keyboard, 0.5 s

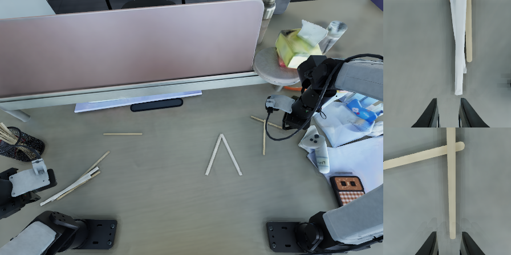R 326 519 267, 1 100 -2, 45 1 90, 19. L -439 496 39, -2 100 3, 53 4 -85, 19. Camera 554, 0 90 44, 100 1 0

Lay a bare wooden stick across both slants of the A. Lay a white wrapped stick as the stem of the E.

L> f10
